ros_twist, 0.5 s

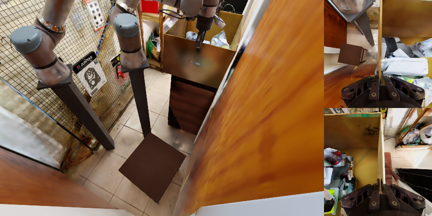R 226 -880 291, 7 8 -99, 74 -67 -1, 7. L -122 -567 293, 0 0 -100, 74 -67 0, 7. Camera -752 -154 746, 55 -18 -81, -30 -95 0

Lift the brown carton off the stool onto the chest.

right_twist: {linear: {x: 0.040, y: -0.034, z: -0.015}, angular: {x: 0.00, y: 0.00, z: 0.00}}
right_gripper: {position: 0.000}
left_twist: {linear: {x: 0.039, y: -0.035, z: -0.014}, angular: {x: 0.00, y: 0.00, z: 0.00}}
left_gripper: {position: 0.000}
